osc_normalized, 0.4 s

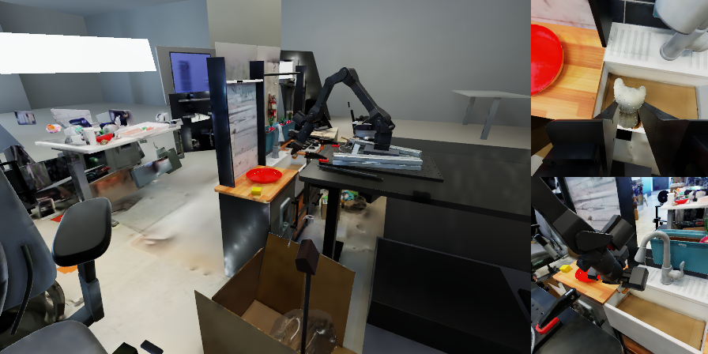R 452 -93 182, 47 9 -88, 17 -99 -1, 22. Camera 1 1207 593, 40 -83 -38, -90 -43 0

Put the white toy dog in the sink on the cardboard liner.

[0.048, -0.325, -0.401, 0.019, 0.023, -0.217, 0.75]
